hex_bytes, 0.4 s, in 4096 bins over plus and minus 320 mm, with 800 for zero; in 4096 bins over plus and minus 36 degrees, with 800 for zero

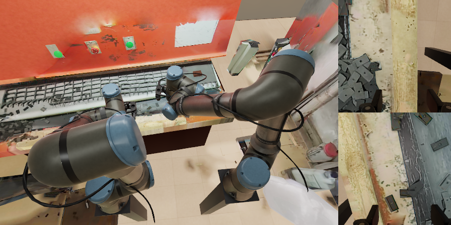R 2 896 631, -7 100 6, 5 -5 100, 70. L -266 905 521, 0 100 0, 16 0 -99, 61. Camera 967, -1 83 56, 100 1 0

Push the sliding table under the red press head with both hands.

80C70681287376B66732E8008008008008008004C4
